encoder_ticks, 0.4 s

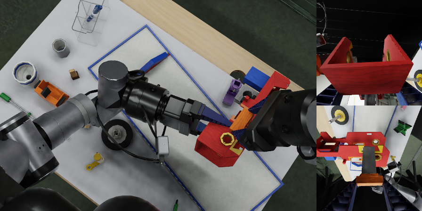R joints -104 -55 88 -91 60 -63 -127, 386 -30 346, -7 30 -95, -100 1 7, 52. L joints -24 17 -15 -54 128 70 -66, 384 -16 221, 21 -98 7, -8 -9 -99, 83. Camera 146 -2 1197, 19 14 -97, 59 -81 0
867,1417,3044,1016,2730,1337,606,52,1777,2242,1874,1433,3500,2844,1299,83

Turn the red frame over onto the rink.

868,1430,3047,1065,2716,1281,575,11,1778,2244,1873,1428,3500,2842,1296,42
